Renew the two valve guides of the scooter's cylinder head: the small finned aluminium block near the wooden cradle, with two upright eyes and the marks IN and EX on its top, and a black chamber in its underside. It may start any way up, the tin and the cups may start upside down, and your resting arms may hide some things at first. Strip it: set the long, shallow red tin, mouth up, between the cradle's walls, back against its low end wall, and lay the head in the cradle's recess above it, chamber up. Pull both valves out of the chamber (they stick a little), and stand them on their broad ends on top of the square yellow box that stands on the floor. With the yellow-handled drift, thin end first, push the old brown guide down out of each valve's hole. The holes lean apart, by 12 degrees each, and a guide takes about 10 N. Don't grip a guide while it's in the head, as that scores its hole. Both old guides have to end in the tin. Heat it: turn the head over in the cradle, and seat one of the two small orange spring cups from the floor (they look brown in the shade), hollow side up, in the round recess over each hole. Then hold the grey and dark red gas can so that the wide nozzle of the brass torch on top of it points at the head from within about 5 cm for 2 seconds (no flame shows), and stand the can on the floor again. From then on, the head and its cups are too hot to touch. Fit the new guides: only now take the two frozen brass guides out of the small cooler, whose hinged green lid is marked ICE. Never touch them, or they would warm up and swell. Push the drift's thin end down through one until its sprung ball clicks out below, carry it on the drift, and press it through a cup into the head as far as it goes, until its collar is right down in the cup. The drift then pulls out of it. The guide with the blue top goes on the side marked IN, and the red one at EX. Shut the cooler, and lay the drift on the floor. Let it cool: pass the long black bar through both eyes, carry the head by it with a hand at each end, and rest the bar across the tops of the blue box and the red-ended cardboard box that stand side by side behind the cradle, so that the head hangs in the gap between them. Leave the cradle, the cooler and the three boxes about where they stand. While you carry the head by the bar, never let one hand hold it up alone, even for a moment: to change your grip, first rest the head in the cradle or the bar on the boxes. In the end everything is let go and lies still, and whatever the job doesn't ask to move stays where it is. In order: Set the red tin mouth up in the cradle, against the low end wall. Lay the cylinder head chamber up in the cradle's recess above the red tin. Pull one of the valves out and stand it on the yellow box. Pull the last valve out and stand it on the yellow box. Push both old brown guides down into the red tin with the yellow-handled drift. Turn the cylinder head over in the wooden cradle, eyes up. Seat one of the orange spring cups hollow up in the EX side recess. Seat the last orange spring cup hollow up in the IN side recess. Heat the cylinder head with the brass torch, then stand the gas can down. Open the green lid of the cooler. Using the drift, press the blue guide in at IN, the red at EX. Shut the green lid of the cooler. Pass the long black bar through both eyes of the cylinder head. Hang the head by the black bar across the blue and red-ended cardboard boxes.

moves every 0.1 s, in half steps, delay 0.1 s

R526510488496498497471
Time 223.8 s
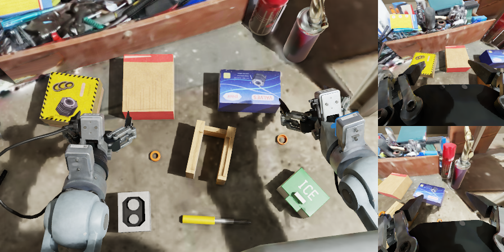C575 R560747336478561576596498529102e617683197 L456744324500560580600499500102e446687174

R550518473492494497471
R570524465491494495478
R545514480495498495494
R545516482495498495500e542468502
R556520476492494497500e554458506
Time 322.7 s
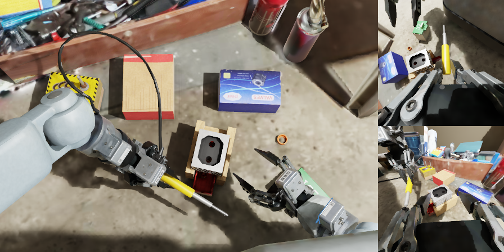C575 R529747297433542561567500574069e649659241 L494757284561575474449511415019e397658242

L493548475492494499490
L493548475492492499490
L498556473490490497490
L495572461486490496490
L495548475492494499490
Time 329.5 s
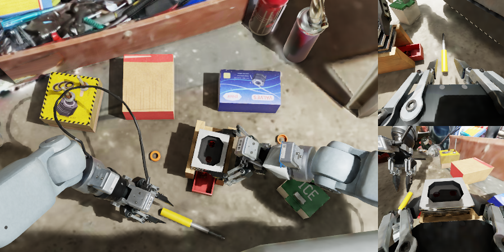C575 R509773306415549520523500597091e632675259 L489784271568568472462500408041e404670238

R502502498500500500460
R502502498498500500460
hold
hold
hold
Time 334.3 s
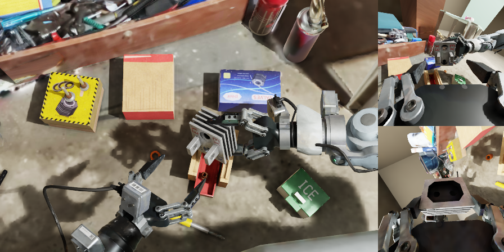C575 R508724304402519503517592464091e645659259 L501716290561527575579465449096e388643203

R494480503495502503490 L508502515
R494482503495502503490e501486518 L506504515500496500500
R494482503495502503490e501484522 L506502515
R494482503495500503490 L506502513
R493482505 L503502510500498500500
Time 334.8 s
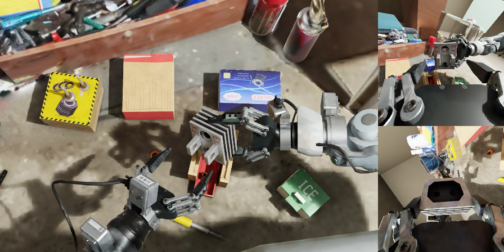C575 R508723304402518503515589458091e645657261 L504716293559527576579465450096e390648202

R494484503 L499502506
R494486503 L498504502
R494486503 L498504500
R494486503 L498504500
R495488503
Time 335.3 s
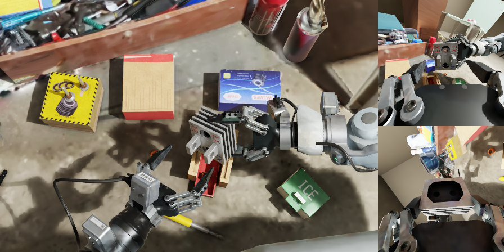C575 R508722304402518503515589457091e645657262 L504716294559526576580464451096e390649203

R495492503
R497494504
R498496502
hold
hold
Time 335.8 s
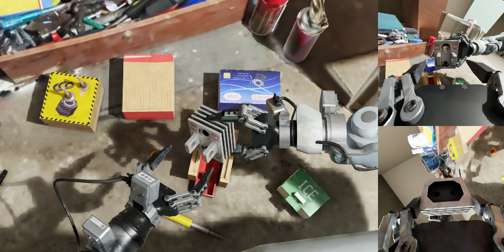C575 R508721304401517503514590458091e645657262 L504716294559526577580465451096e391650203

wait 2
L514508516
L528514530498500498500
L520508527
L515504524
L515506524
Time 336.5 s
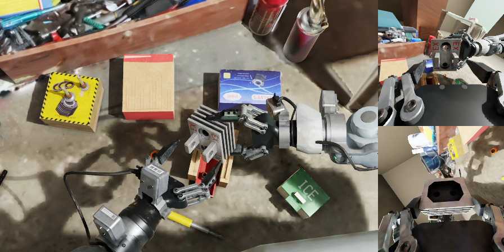C575 R508721304401517503514590458091e645657262 L508719298559527576579463452096e393655203

L516502527
L513502524
L511502520
L506500513
L505500511
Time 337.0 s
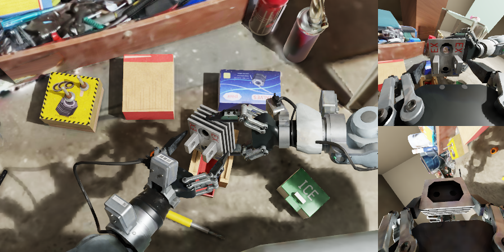C575 R508721304401517503514590458091e645657262 L511720303559527576579463451096e396661205

L506500513
L508500515
L508500515
L506500513
L503500508502500500460
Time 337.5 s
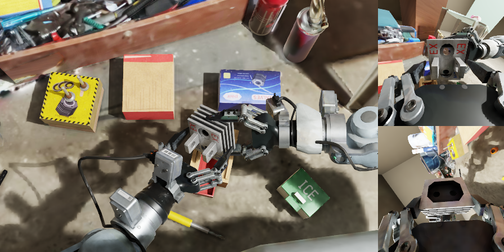C575 R508721304401517503514590458091e645657262 L513721305559527576579463451096e398664206

L499498504502500500460
L498498502500500498460
L500496502500500498460
L500496502500500500460
L500496502502500500460
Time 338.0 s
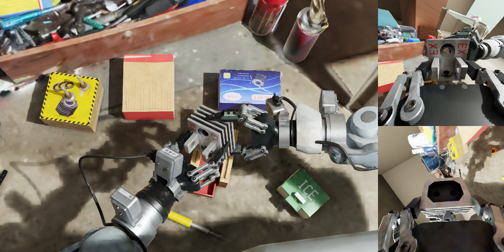C575 R507721304401517503514590458091e645657262 L513721306559527576579463451072e398664206

L500496502
hold
hold
hold
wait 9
R502502498500500500514
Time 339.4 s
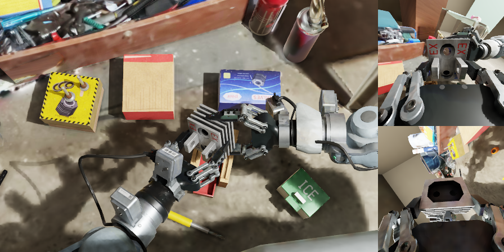C575 R507720305401517503514590458091e645657262 L513721306559526576579464451072e398664206

R502502500500500500511
R502502500500500500510
R502504500
hold
hold
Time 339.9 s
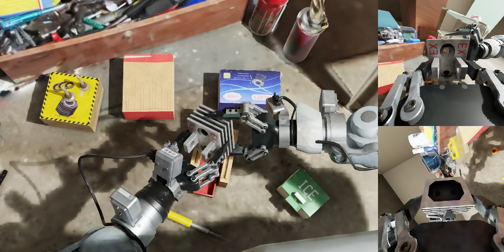C575 R508720305401516503514590458101e646656261 L513721306559526576579464451072e398664206

hold
R529496498
R559492496
R564494501
R563492501
R567488499
R564492501
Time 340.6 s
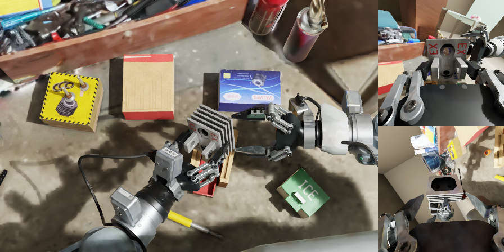C575 R520718304401516502513590458101e650650258 L513721306559526576579464451072e398664206

R540508504517498496479e510472503 L500522502486498510490
R520522501531494492479e501488510 L502542502473498518490
R510530501536492491474 L503542505469498522490
R507528505535492493486 L505538509471500522490
R505528505535492493492 L505538509471500522490
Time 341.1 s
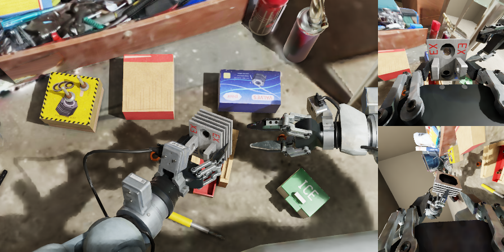C575 R528722303402520502519596479075e652645258 L513731305553548570585466459072e399667209

R505528505536492491500 L503540508471498522490
R505526505535492493500 L503540508471498522490
R503526505535492493500 L503542510471500522490
R503528505535492493500e497502510 L500544512471500522490
R503526505535492493500e497502510 L496548514470498524490
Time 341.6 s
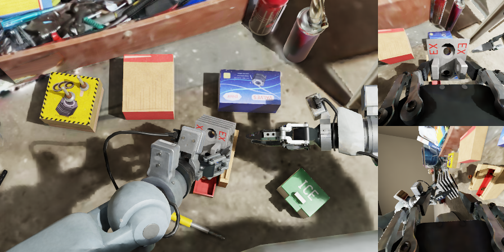C575 R529729304404527501527596512070e651647259 L514742306540576552591473469072e408677219

R504528503537490493500 L496550512470498526490
R504528503537492493500 L496550512470498524490e550528588
R504528503535492493500 L496550512468498524490e542512603
R504530499534492491500 L490552513470500528490
R504530501536492491500 L494552511470500526490
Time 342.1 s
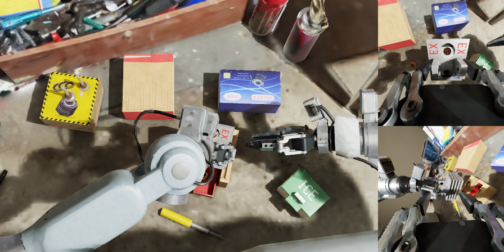C575 R530736304406533504531584545070e650648260 L514754306522594527596484477072e421685237

R504528501535490493500 L493556509468500526490e547482614
R504528501535490493500 L488556510468500528490e551474614
R506530501535492493500 L486554516470500528490
R504530499533492493500 L486536512483500518490
R504530499533492493500 L487516508495502509490e502472543
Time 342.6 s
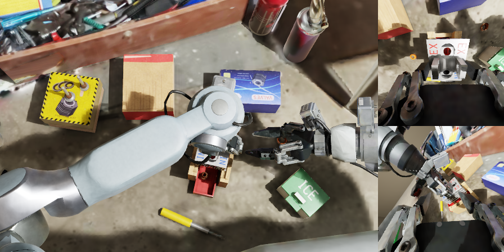C575 R531744305408537507531562572070e649650260 L515765307503600501598497480072e434683261

R504530501535492493500 L488508500e484464540
R504530499535492493500 L489504505
R504530499535492493500e496516487 L487504504
R504530499535492493500e496516487 L492504499e488470527
R504516503521496495500 L496504499e486460538
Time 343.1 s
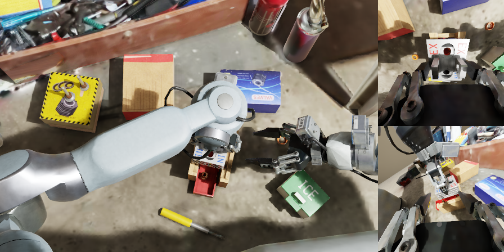C575 R532751305409541513527532591070e648653259 L514767307501600499598499479072e434678267

R504512503517496496500 L491502505
R502514502521494495500 L494500503
R502518500521496495500 Le491460535
R500512498512498498500 Le490450545
R502512498510498497500 L495500505
